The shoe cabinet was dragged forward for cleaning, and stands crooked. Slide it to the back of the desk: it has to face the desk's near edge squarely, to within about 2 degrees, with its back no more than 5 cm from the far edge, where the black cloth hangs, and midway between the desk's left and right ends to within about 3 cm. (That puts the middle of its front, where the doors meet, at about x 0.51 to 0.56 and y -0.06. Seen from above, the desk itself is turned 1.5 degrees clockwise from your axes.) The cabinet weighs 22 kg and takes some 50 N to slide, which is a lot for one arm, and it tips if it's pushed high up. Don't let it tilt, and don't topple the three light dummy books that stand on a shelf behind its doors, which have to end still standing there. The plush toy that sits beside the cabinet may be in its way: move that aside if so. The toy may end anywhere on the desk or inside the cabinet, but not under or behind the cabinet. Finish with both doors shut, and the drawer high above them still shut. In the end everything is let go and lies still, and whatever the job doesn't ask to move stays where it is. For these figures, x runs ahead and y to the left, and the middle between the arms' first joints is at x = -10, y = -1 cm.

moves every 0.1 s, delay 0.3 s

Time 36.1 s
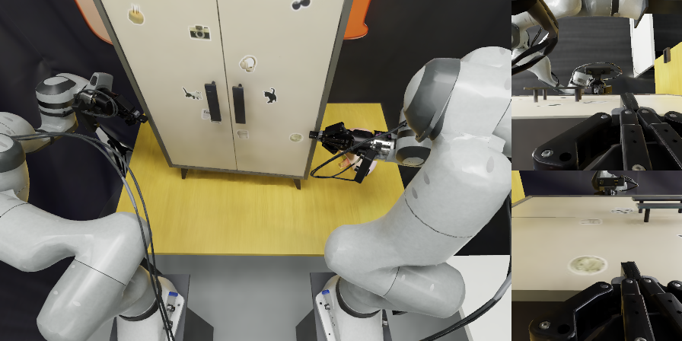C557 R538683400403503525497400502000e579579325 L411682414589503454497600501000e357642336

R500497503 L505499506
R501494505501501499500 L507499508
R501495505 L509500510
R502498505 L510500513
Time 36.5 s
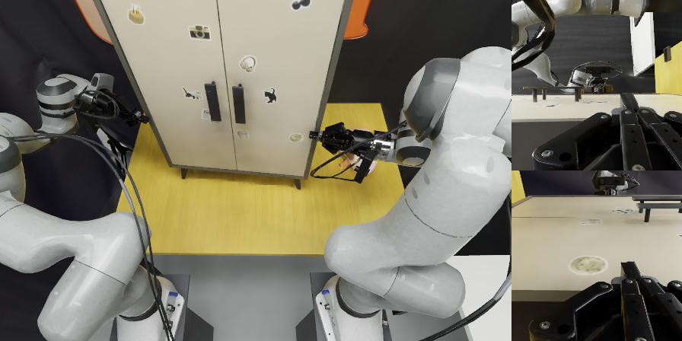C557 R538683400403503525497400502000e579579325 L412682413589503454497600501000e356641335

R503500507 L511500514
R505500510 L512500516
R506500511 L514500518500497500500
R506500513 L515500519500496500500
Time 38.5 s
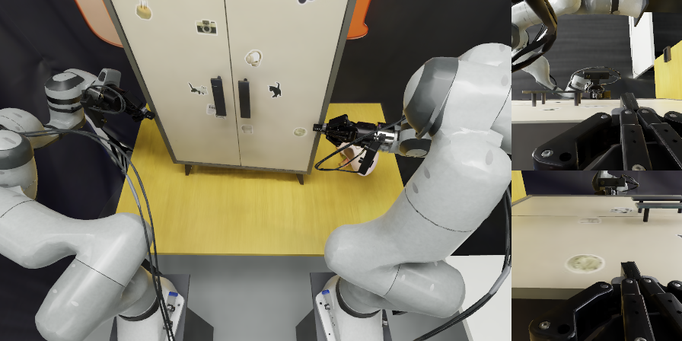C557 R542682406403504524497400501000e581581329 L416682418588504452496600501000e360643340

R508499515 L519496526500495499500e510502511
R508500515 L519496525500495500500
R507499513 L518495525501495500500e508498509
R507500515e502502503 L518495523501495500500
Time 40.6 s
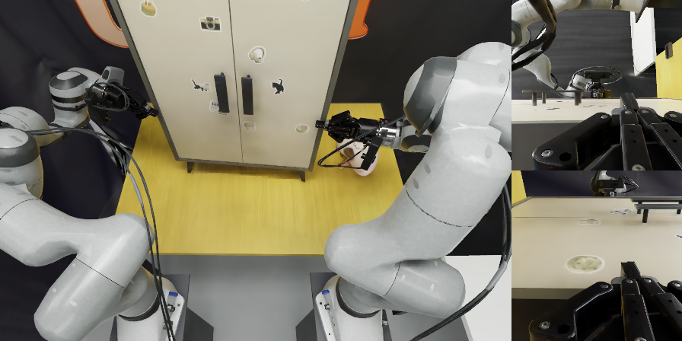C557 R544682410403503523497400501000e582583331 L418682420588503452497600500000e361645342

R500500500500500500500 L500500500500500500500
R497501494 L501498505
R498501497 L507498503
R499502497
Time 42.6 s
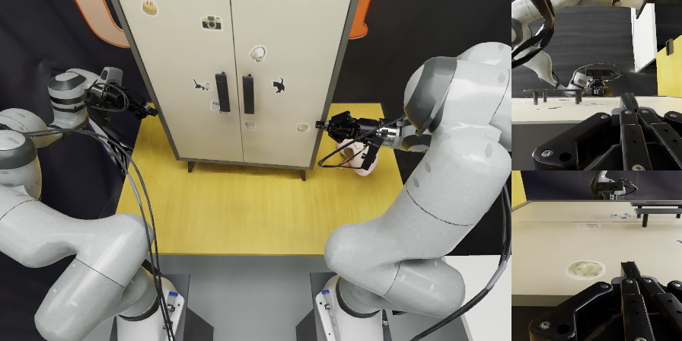C557 R544683409402503521497400501000e582583331 L419682422589503455497600501000e360644341

R501499503500502500500 L505500506
R502498507500503499500 L507500509
R502498507 L508500511
R500498504 L510500513
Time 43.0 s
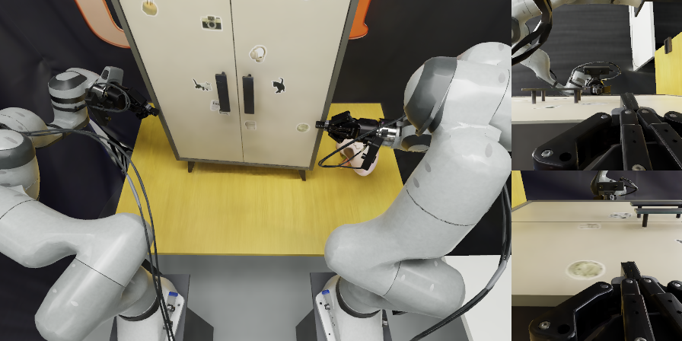C557 R544682409402503522497400501000e582583331 L419682421589504455496600501000e360644341

R501499506 L511500515
R502499508 L512501516500497500500
R503499510 L514501518500496500500
R504498512 L515500520500496500500
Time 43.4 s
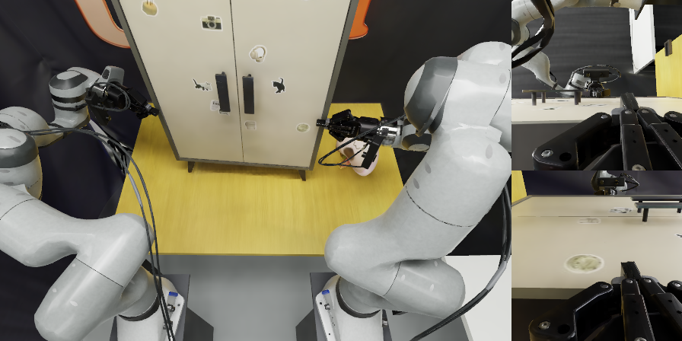C557 R545682411403504523497400501000e582583331 L419682421588504453497600501000e361644342

R505498514 L516500521500496500500
R506498516 L518500523500496500500
R507498517 L519499524500495500500e511500512
R507498518 L519499524500495500500e511499511
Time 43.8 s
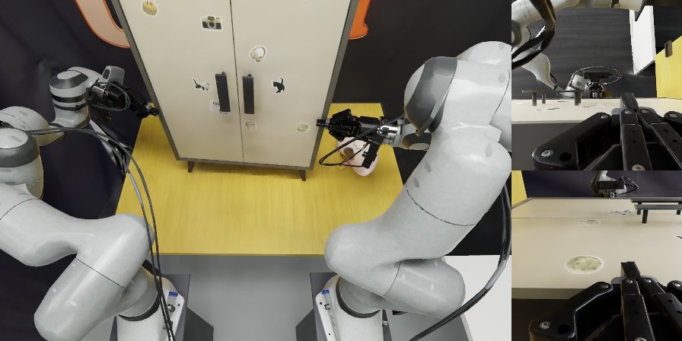C557 R545682411402504521497400501000e583583332 L419682421588503453497600501000e362644343

R507498518501503500500 L520499526501495500500e511499512
R508497520501503500500 L521499527501495500500
R508499519500503500500 L520500526500494500500
R507499517 L519499524500494500500
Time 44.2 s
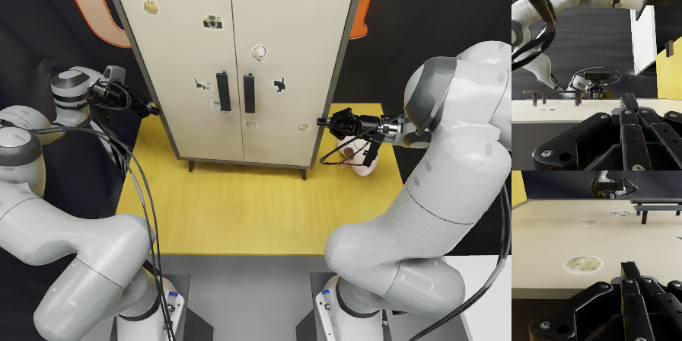C557 R546682412402503521497400501000e583584332 L420682423588503453497600501000e363644344

R506499516 L518498524500493500500e505501506
R507499518500503499500 L519499525500493500500
R507498518500503499500 L520499525500493500500e506501506
R508498519500503499500 L520498526500493500500
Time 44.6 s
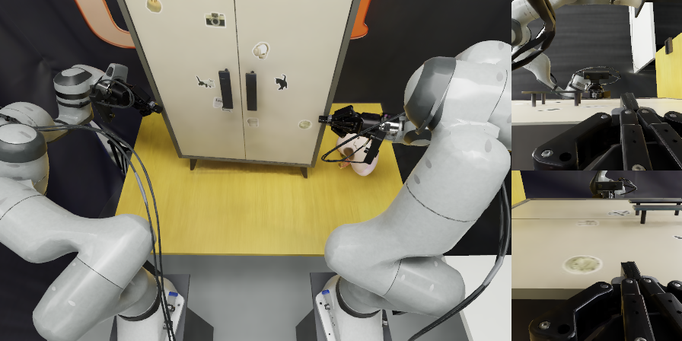C557 R547682414402503521497400501000e584585334 L422682424589504454497600501000e364644345

R508498520500503500500 L523498531501492500500e507501507
R509497521501504500500 L524498526500494500500
R509498522501504500500 L531498539501490500500e509501509
R510498524500505499500 L529498527500495500500
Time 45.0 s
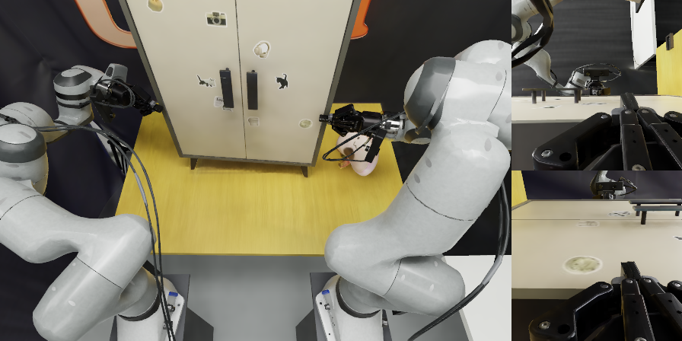C557 R547682415402503519497400502000e584585334 L420682423588503453497600501000e364644345

R508498521500504499500 L532497537501491500500e510502510
R507499519501504499500 L530498524500496500500
R504499514500503500500 L519498525501494500500e506502506
R503500512500503500500 L517498525501494500500
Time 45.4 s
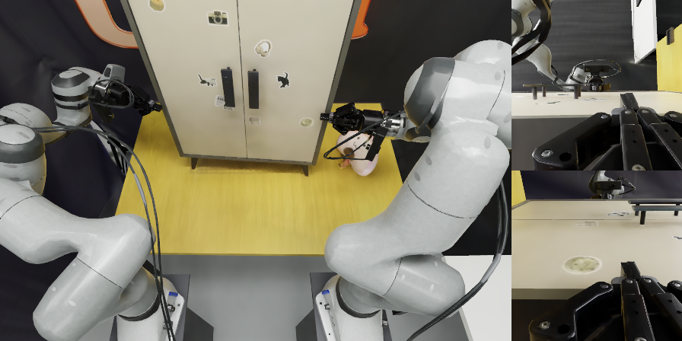C557 R549682418402503520497400501000e585586335 L423682426590503456497600501000e363643344

R500500500500500500500 L500500500500500500500e505502506
hold
Le505503505
Le504505505
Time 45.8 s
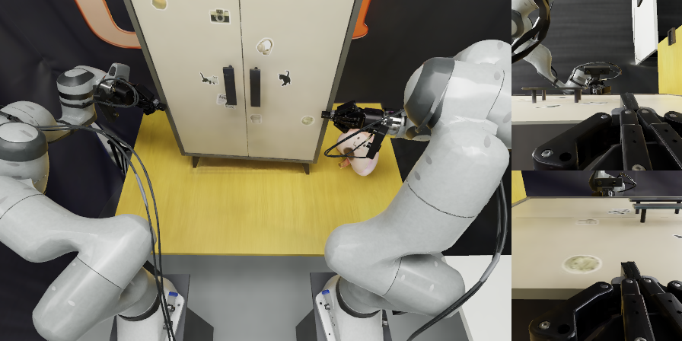C557 R549681419402503521497400501000e585587336 L424682427590503457497600501000e364643345

Le504505505
Le504505505
L501499502500497500500
L502498505500494500500
L502498505501495500500
L502498505
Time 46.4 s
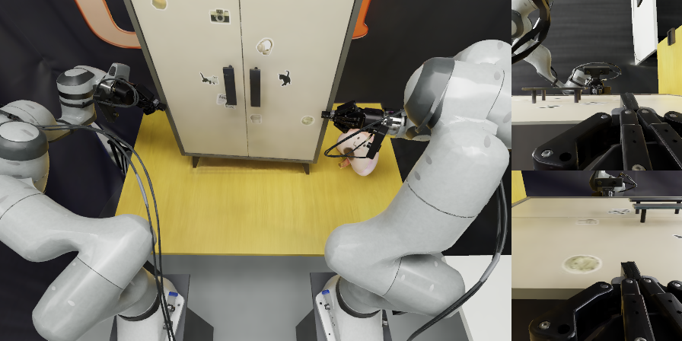C557 R549681419402503521497400501000e585587336 L424682427591503458497600501000e364642345

R500500502500501500500 L505499506
R500500503500503499500 L506500509
R501500505 L507500512
R501500506 L508500514
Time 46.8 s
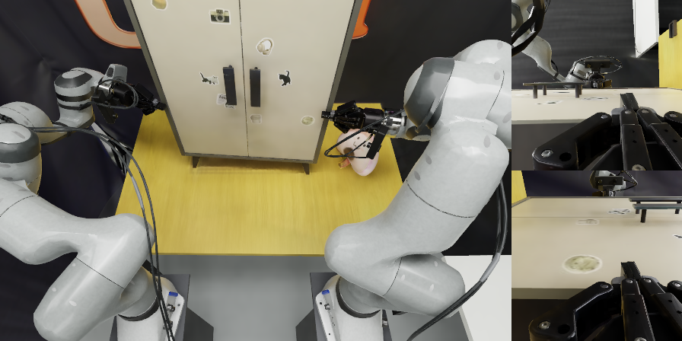C557 R549682419402503521497400501000e585587336 L424682427592503461497600501000e363641343

R502500508 L509499516
R503500511 L510499517500497500500
R504500513 L512499519500496500500
R505500515 L513499521500496500500
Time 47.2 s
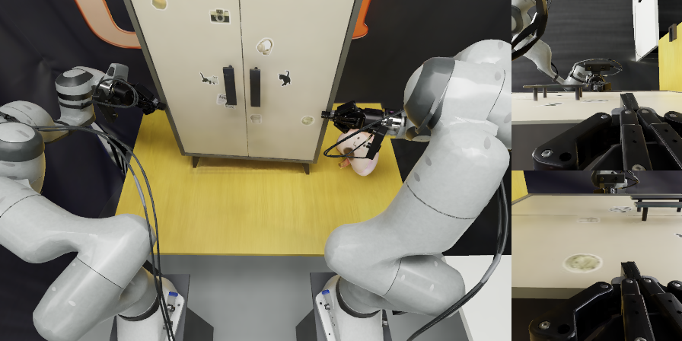C557 R549682419403504522496400501000e585586335 L424682427591503459497600501000e364642344

R506500517 L514498523500495501500
R506499518 L515498525501495501500
R507499519 L516498525501494500500
R507500518 L516499524500494500500
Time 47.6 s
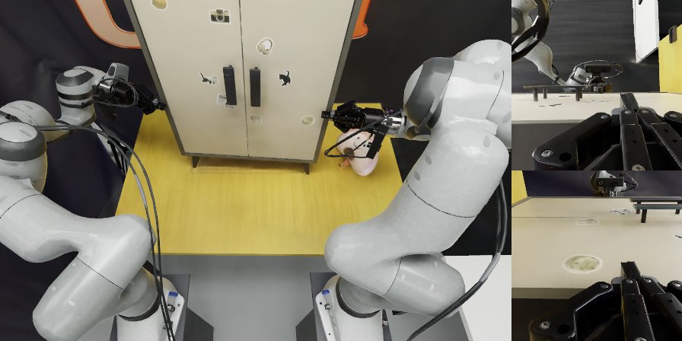C557 R550682419402503520497400501000e585587336 L424682428591503458497600500000e364642345

R506500518 L516499524500494500500
R506500518 L516499524500495500500
R507499519500503499500 L517498527501494500500e507505508
R507499521500503499500 L518499527501494500500
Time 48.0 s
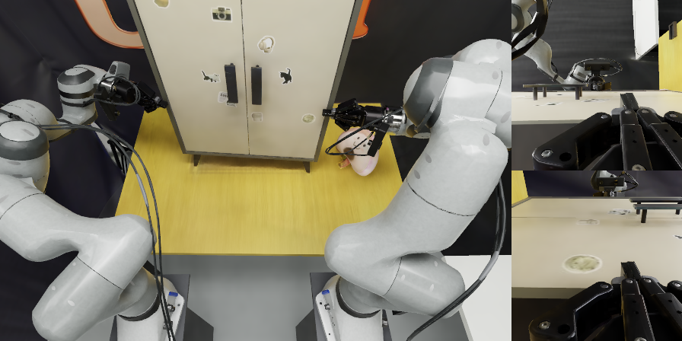C557 R550681421402503520497400501000e585588337 L425682429591503459497600501000e365643346

R507500520500503500500 L517498526500494500500
R506500518500503500500 L516498524500494500500e506502506
R506500519500503500500 L516498525500494501500
R507499522500503499500e502505506 L519497532501492501500e508502507
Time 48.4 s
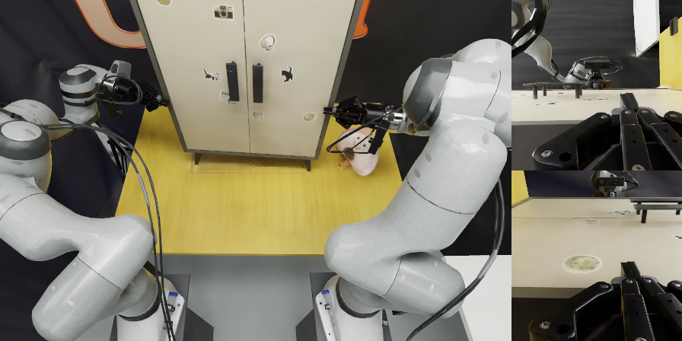C557 R551681423402504520497400501000e586589338 L426682432592503461498600501000e365643346

R507500525500503500500e503507507 L520496527501494500500
R507500524 L525495539501490501500e510502510
R507500524500505500500 L526495528500495501500
R506499522500505499500 L528494538501491501500e511502511
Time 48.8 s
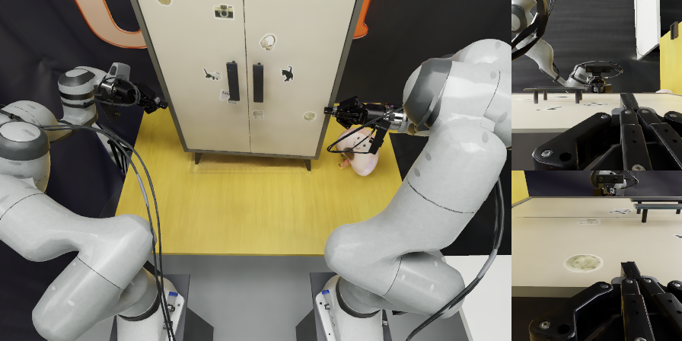C557 R552682424402504518497400501000e586589339 L425682433593502464498600501000e365643346

R505499522500505499500 L528494526501496501500
R504499518500504500500 L531493534501494501500e512502512
R500500500500500500500 L500500500500500500500
R500500500 L500500500500500500500
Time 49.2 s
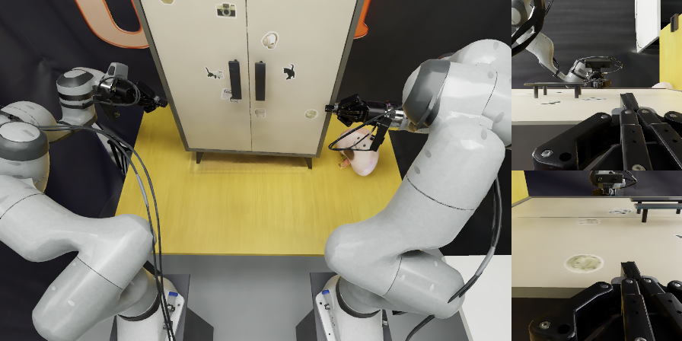C557 R553682426402503520497400501000e587591340 L424683435594502467498600501000e364643345

R498501496 L506499497
R498501496 L494502495
R499500497 L494501499
hold
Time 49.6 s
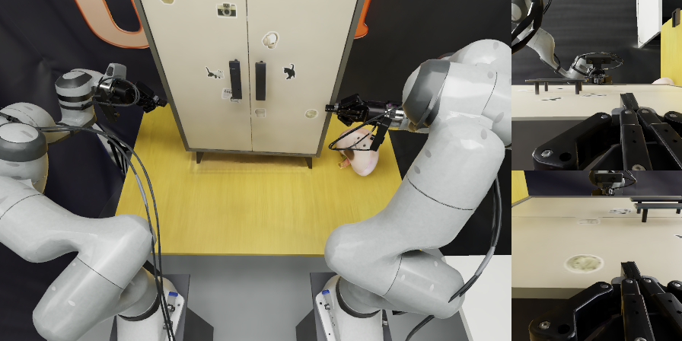C557 R553682426402503519497400501000e587591340 L423683432593501464498600500000e364643345

L502500501
hold
L497500499
hold
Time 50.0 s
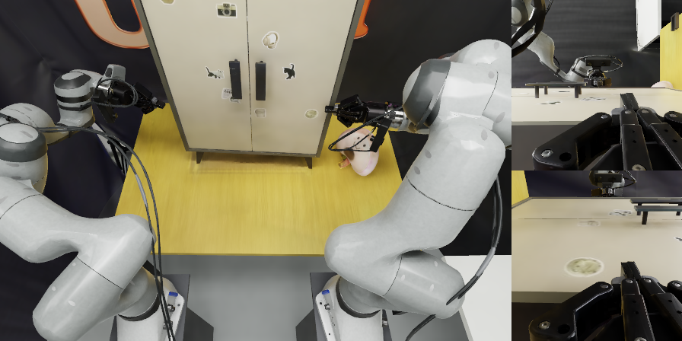C557 R553682425402503520497400501000e587590340 L422683432593502465498600500000e364643345

hold
hold
hold
hold
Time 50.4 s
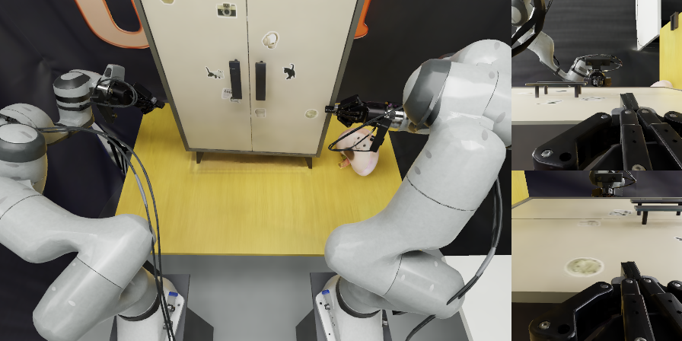C557 R553682425402503520497400501000e587590339 L422683431594501465498600500000e364643345

R500499500 L505499503500499500500
L509497505501498501500
L511496504501497501500
L508496502
L506497501500498500500
L507498502
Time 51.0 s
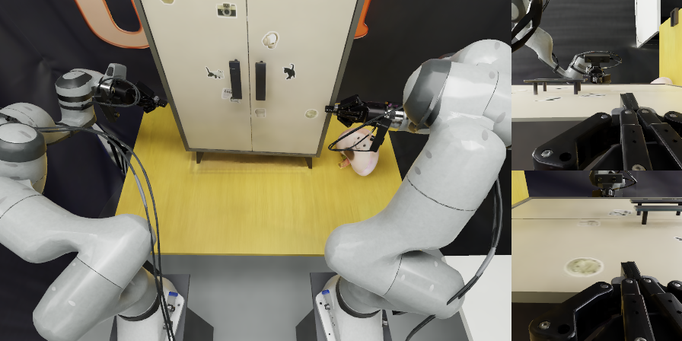C557 R553682425402503520497400501000e587590339 L425683433594503467497600501000e363643344

L506498502
L502498502
R499499502500501500500 L502499505
R499498504500502500500 L503499508
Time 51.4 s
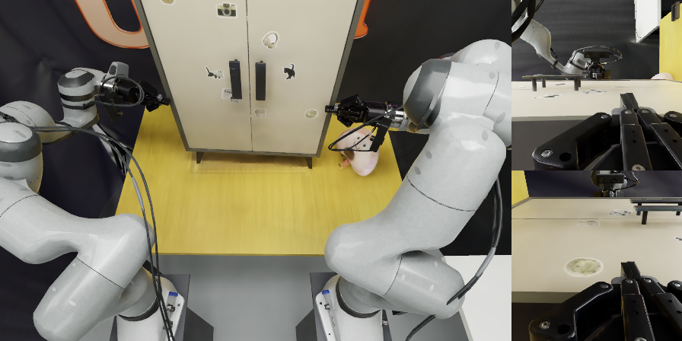C557 R553682425402503520497400501000e587590339 L427682433595503468497600501000e363641344

R500499506 L504500510
R501500506 L505500513
R502501507 L506500514
R503501509 L507500516500497500500
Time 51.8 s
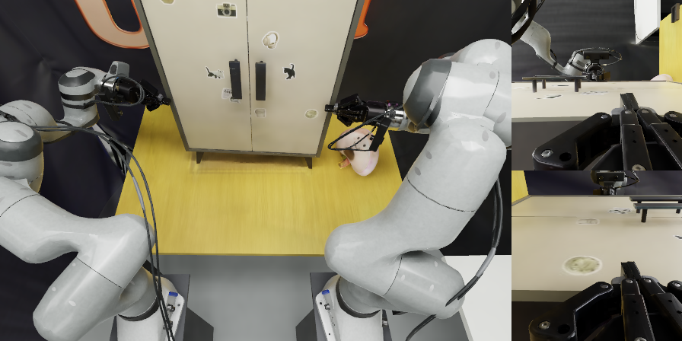C557 R553681426402504521496400501000e587590339 L427682433594503467497600501000e364641344

R503501510 L508501517501496501500
R504500512 L508501518501496501500
R504499513 L509500520501495501500
R505499515 L510500521501495500500
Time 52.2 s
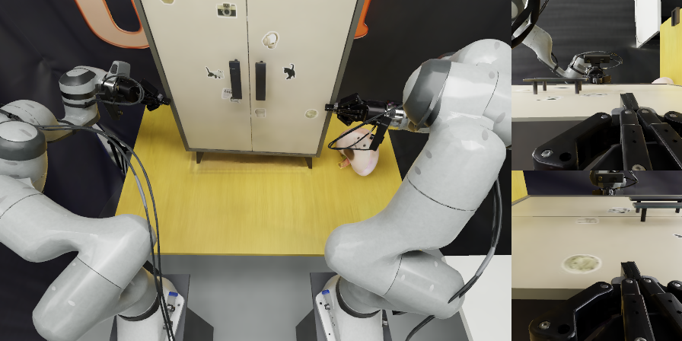C557 R553681426402503519497400501000e587590340 L427682433594503465497600500000e364642345

R506499516500503500500 L511500523500495500500
R506499518500503500500 L512500524500494500500
R506499518501503499500 L512499524501494500500
R507499519501504499500 L513499526501493500500e506504507
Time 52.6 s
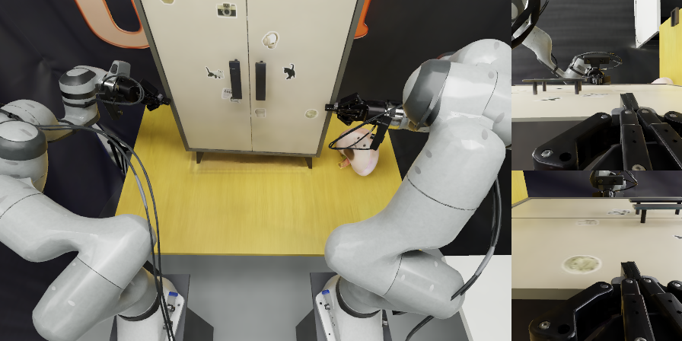C557 R553681426402503519497400501000e587591340 L427682434594503465497600501000e365642345

R507499520500504499500 L513499526501494500500
R507499520500504500500 L514498527500494500500e507504508
R507498521500504500500 L515497527500494500500
R507497520500504500500 L514498525501494500500
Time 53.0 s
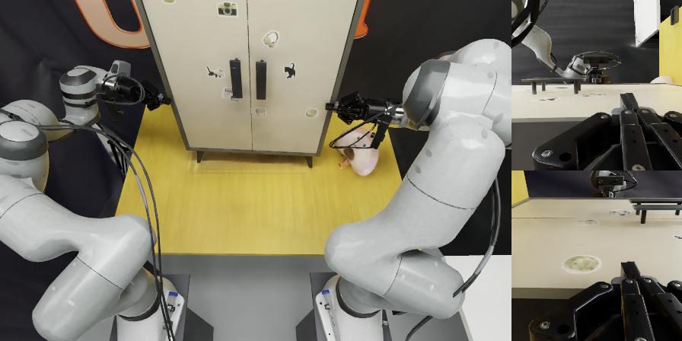C557 R554681427402504518497400501000e587591341 L427682435594503466497600501000e365643346

R506498518501503500500 L513499522501494500500
R505498517 L513498523501494500500e507502507
R506498518 L514497523500495500500
R506498519500503500500 L515496526501494500500e508502508
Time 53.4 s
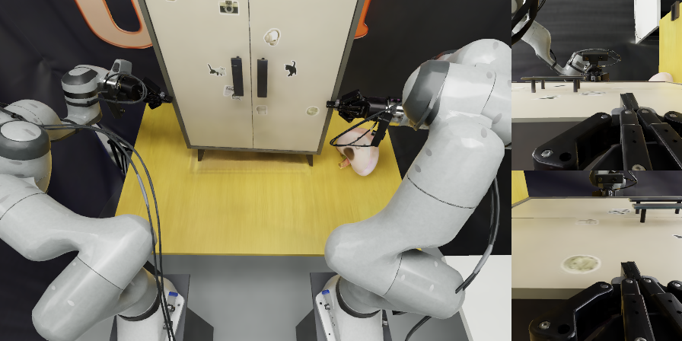C557 R554681429402504519497400502000e588592341 L428683437595503468497600501000e365643346

R506498520500503499500 L516496524501495500500
R506498521500504499500 L518494532501493499500e510501510
R500500500500500500500 L500500500500500500500
R500500500 L500500500500500500500
